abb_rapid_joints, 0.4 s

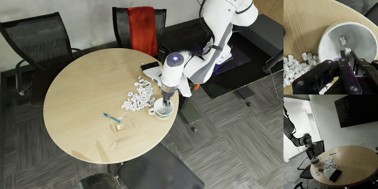R joints 34 27 -11 -118 8 144 39, 545 229 117, -1 0 -100, 39 92 0, 12. Camera 864 583 897, -24 -50 -83, -90 43 0
MoveAbsJ [34.1,27.3,-11.5,-118.0,8.1,144.4,38.8], vmax, fine, tool0;
g_MoveTo 12.2;

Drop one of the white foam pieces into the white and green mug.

MoveAbsJ [33.5,33.3,-10.2,-116.3,9.2,148.7,39.0], vmax, fine, tool0;
g_MoveTo 0.0;
